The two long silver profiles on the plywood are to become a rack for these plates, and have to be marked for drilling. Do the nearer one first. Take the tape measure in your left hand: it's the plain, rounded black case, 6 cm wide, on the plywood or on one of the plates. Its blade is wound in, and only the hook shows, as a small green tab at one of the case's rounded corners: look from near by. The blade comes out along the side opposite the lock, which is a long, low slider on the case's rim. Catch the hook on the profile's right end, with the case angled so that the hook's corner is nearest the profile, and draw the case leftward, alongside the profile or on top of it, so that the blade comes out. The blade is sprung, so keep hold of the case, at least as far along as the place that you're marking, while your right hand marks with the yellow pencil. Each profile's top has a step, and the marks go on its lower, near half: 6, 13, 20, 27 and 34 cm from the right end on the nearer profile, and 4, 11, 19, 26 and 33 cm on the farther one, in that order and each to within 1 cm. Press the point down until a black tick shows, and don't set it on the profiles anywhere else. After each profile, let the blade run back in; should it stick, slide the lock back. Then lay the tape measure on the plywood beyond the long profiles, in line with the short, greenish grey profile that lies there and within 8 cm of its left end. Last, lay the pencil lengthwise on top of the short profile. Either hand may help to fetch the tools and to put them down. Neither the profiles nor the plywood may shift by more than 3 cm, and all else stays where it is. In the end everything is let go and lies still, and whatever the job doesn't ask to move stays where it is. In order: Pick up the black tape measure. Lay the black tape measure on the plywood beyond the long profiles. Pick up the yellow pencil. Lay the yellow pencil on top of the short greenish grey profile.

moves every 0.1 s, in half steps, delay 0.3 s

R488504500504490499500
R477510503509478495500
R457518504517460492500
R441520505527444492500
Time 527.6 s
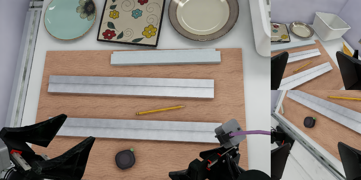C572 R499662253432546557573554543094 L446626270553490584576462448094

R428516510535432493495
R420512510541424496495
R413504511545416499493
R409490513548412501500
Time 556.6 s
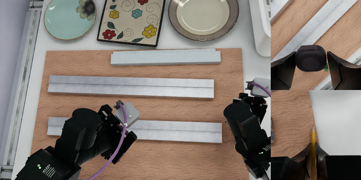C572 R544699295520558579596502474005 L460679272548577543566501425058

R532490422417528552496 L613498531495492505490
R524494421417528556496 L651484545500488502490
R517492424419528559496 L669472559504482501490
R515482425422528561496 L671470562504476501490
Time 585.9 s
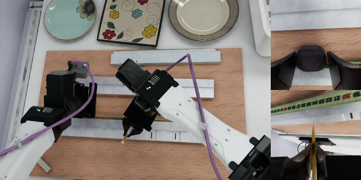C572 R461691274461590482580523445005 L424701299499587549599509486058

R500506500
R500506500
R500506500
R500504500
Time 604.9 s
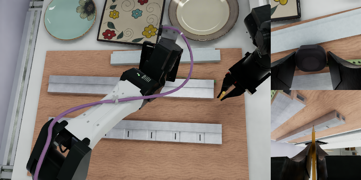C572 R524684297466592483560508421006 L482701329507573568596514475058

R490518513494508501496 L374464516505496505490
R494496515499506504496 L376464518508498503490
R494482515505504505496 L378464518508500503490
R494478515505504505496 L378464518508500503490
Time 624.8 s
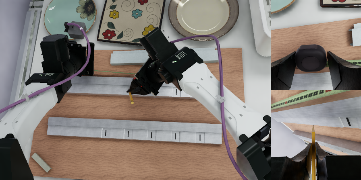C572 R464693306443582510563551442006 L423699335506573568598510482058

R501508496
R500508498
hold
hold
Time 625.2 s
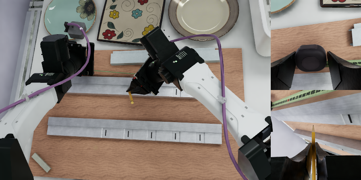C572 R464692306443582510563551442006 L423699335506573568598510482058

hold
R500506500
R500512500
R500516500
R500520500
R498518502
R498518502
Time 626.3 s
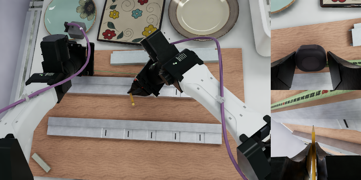C572 R464695306443582510563551442006 L423699336506573568598510482058

R500512502
R500512502
R500512500
R500512500
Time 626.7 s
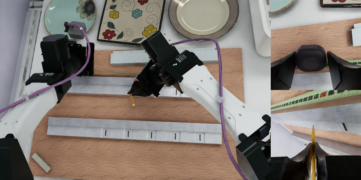C572 R464696306443581510563551442006 L423699336506573568598510482058

R500512500
R502512500
R502512500
R502512498
R500510498
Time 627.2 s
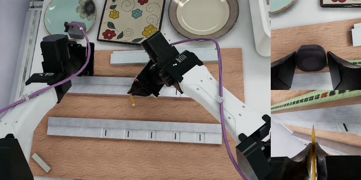C572 R464696306443581510563552442006 L423699335506573568598510482058

R500510498
R500508500
R502508500
R502508500
R500508500
R500508500
R500508500
R502506500
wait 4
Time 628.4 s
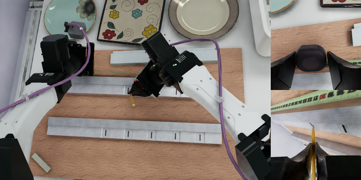C572 R464697306443581510563551442005 L423699336506573568598510482058

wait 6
R500486500
R500468498
R496454499500498500496
R490440499504498503496
R471436502509496507496
R455442501514496512496
R435456501520494515496
R423470503521494519496
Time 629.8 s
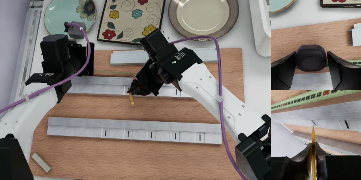C572 R463694306443582509563551442005 L423699336506573568598510482058

R426482511523496520496
R432486520525498520496
R452488525522500517496
R466490525520502515496
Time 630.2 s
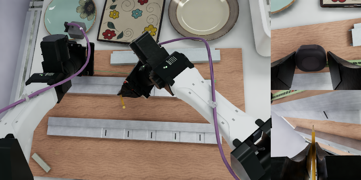C572 R455692304440579510564556447005 L423699336506573568598510482058

R482488526514504512496
R491488521511504510496
R494484515509504507496
R496482514507502505496
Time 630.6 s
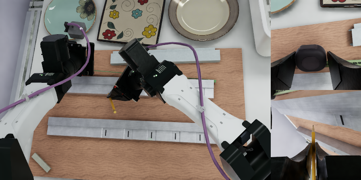C572 R448694304435575514562562452005 L423699336506573568598510482058

R498482512505502505496
R499480510505502505496
R499480510505502505496
R499482510506502503496
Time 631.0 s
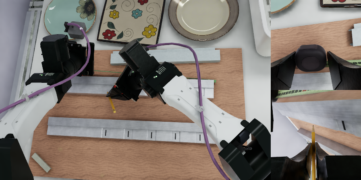C572 R447695305434574515560564453005 L423699336506573568598510482058

R501484506
R501486504
R502486502
R502486502
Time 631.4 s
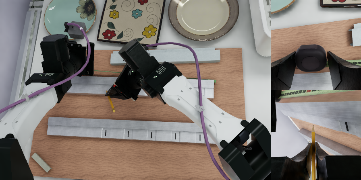C572 R447695305433573517559565453005 L423699336506573568598510482058

R502486502
R502486500
R502488500
R502488500
R502488500
R500488500
R500488502
R500492502
hold
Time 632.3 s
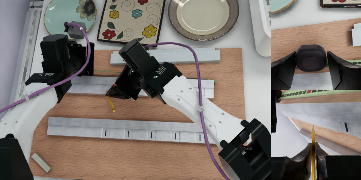C572 R447695306434573517559565453005 L423699336506573568598510482058

hold
hold
R500506500
R500510502
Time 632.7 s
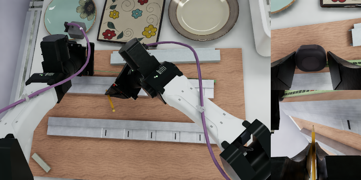C572 R447693306433572518559566454005 L423699336506573568598510482058

R500516502
R500520502
R500524502
R500530500
R500534500
R500534502
R498530502
R498528502
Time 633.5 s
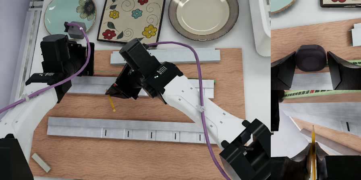C572 R447694306433572518559566454005 L423699336506573568598510482058

R500528500
R500530498
R500530498
R500530498
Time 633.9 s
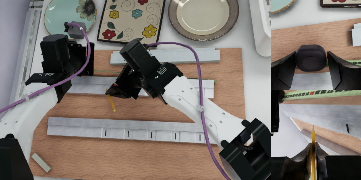C572 R447694306433571519558567454005 L423699336506573568598510482058

R500526498
R500524498
R500526498
R503524496
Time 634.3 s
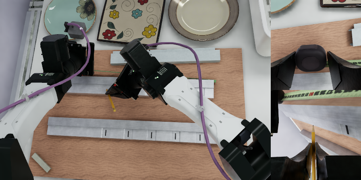C572 R447695307432571519558567454005 L423699336506573568598510482058

R503520496
R500508498
hold
hold
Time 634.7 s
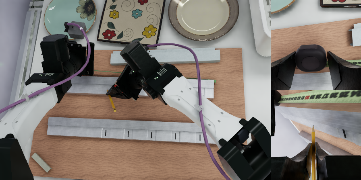C572 R447697307433572518559567454005 L423699336506573568598510482058

R500486498
R502470498
R503448496 L498484500501500496490
R503428496 L498468500
R506408499506494501496 L498450500499500492490
R510394499514488502496 L496432501499500490490
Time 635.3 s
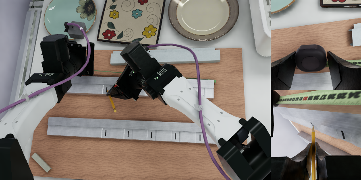C572 R447697306433572518559566453005 L423699336506573568598510482058

R529412496528470500496 L496422501502500488490
R546428493541454498496 L494424499502498486490
R564438491555438498496 L497450493500500488490
R572438490567426500496 L503474490496500489490
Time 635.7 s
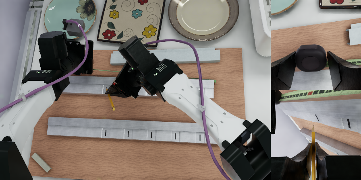C572 R448692306434573517561565455005 L423694336507573568598508481058

R576438495575420501496 L516492488493504491490
R570436504582414506496 L520498489493504491490
R566440520586412509496 L519496493498504490490
R566444530588412509496 L519492497499504490490
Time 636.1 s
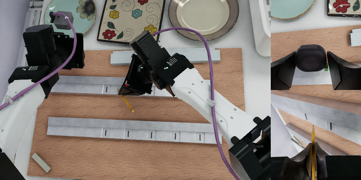C572 R458694306435575513572567482005 L419687337505572570599508485058

R566450546590412509496 L524502504491502493490
R569454555592414510496 L529512510482498495490
R567454565594414510496 L532526517474494498490
R564458572594416510496 L536556515464492501490
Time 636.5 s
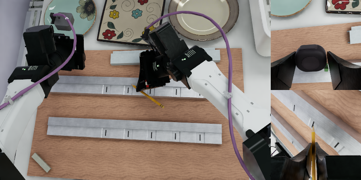C572 R470695310431571511571564529005 L420687336506573568599506484058

R562460576594418510496 L534588501451490503490
R558470575592418510496 L528602490445488506490
R553484564584424508496 L524594487444486508490
R548488556580428508496 L522586487446486508490
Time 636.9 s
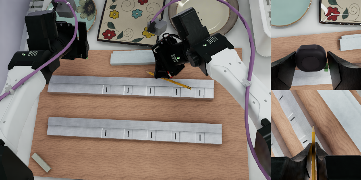C572 R482693320426566513552544573005 L425683342508576565599502485058

R535482539568438508496 L520578485448488509490
R522474530557446508496 L519578479450488509490
R504466515541460508496 L509570467458492508490
R492464503525470508496 L502560460467494507490
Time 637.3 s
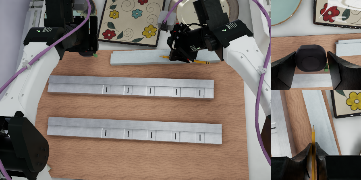C572 R493695332421560513525513596005 L429691346505586550599501489058

R485468492513480508496 L496550457473496506490
R485468492507486509496 L497540467481498507490
R485472490505490509496 L497538477485498506490
R485472490503490508496 L497538479485498506490
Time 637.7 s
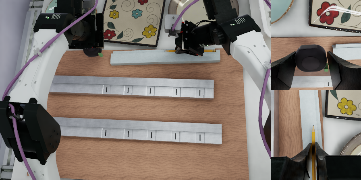C572 R497695336419558511510495599005 L432695346503592539600500493058

R487474490501492508496 L499538482487500506490
R491476493501494506496 L500532484489500504490
R492482497 L501516490493500503490
R496490497 L501502496
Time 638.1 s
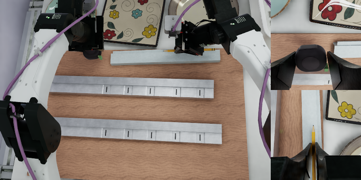C572 R496694336418556509506493600005 L431697344501594535600501494058

R498492500
R498494502 L498496502
R498494502 L498496502
R498494502 L498496502
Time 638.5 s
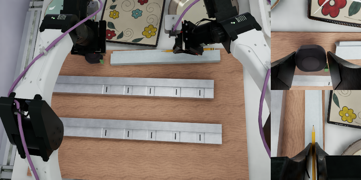C572 R495692335416554507504493600005 L431700342500595531600503493058

L500496502
L500496502
hold
hold
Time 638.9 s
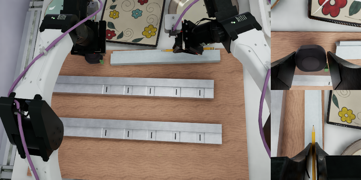C572 R495692335416554507504493600005 L431700342499595531600503494058

hold
L498508502504500499490
L496520499
L494528499506500499490
L494530497507500497490
L495518503508500497490
L498504512510502498490
R502512500 L501502510510502498490
R500524498498502500496 L501502508508502497490
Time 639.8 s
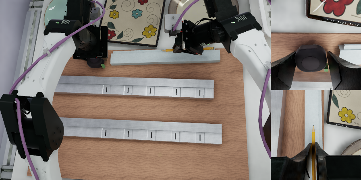C572 R495692335416554507504493600005 L431706341499595530600503493058

R501538496496500499496 L499500504506502499490
R501544494492500499496
R501538496 L500500502504502499516
R501542496 L498502500504502499516
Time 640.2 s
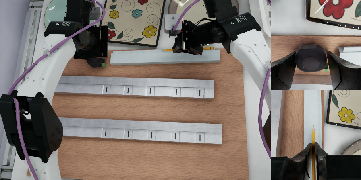C572 R495693335416554507504493600005 L431706342500595532600503494058

R499548496 L498502498502502498514
R501552494492500499496 L501498496
R501548494492500499496 L501468494
R501546494492500499496 L499440492
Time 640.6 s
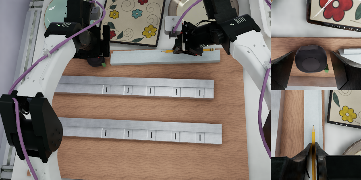C572 R495694335416554508504493600005 L431707342500594534600503494072

R501546492492500499496 L500408488
R501548490490500499496 L500378488
R501546490490500499514 L499364490
R501542492490500499511 L498368484
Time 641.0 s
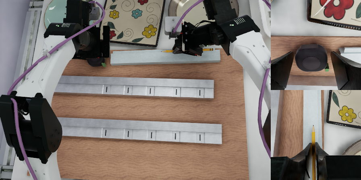C572 R495695336416554508504492600005 L431706342500594533600503494073

R501540492492500499510 L497412477
R501536492492500499500 L498454473492502501500
R501506492494500499506 L498484471490502501500
R500470498498500500506 L499492478492502501500
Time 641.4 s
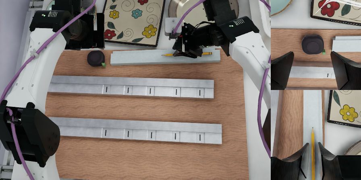C572 R495697335416554508504493600016 L431688344500592538600502494073

R508438499500500500507 L500490486
R516414498 L502490488
R524402500 L501490492
R529400496 L501488496
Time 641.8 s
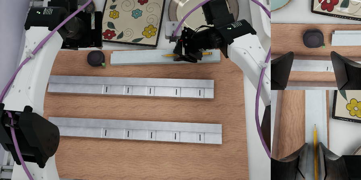C572 R495700334417555505504497600022 L431686341500593536600502494073

R529418496 L500488500
R525436498 L502488502
R518450499506498503500 L501490504
R510454498508498503500 L501492504
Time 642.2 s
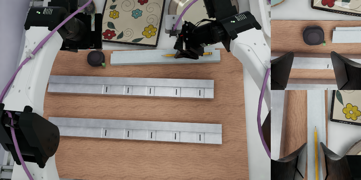C572 R496692334417556505505498600024 L431686340500594533600503494073

R508452501510498503500 L499496504
R508452503510498503500
R508452503510498503500
R506454503510498503500
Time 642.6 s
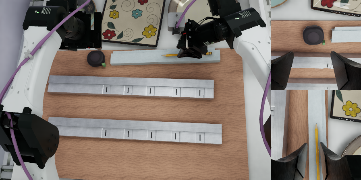C572 R498691333418556504505500600024 L431684340500594534600502493073

R503454505510498503500
R499464506508500503500
R497480504
hold
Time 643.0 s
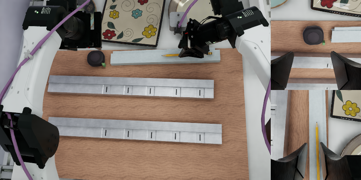C572 R499689333417556504504499600024 L431684340500594535600502493073

R498516500
R498518500
R500518500
R500518500
